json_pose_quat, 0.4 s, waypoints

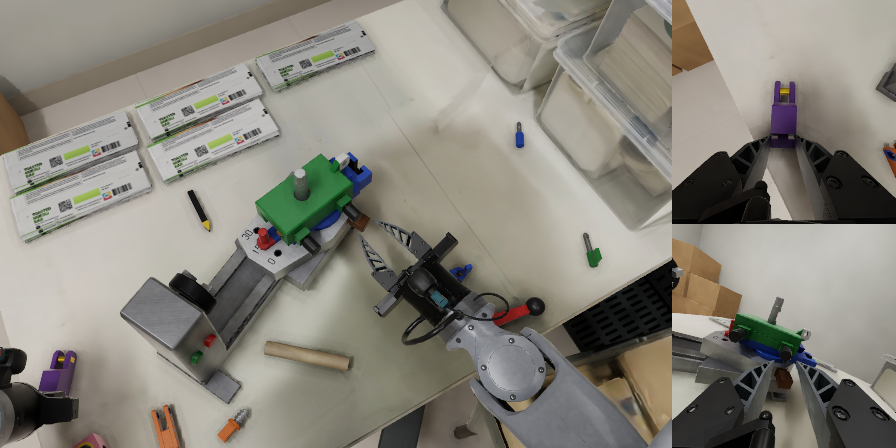R 402 -183 105, 97 23 1, 21 -91 36, 27. L 410 299 16, 25 -12 -96, -43 -90 0, 28. Camera 117 23 809, 41 -21 -89, -47 -89 0
{"right": {"position": [0.402, -0.183, 0.105], "rotation": [0.049, 0.671, 0.209, 0.710], "gripper": 0.027}, "left": {"position": [0.410, 0.299, 0.016], "rotation": [0.031, 0.966, -0.220, 0.135], "gripper": 0.028}}

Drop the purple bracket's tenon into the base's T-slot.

{"right": {"position": [0.402, -0.183, 0.106], "rotation": [0.049, 0.671, 0.208, 0.710], "gripper": 0.028}, "left": {"position": [0.411, 0.297, 0.015], "rotation": [0.036, 0.965, -0.225, 0.132], "gripper": 0.000}}
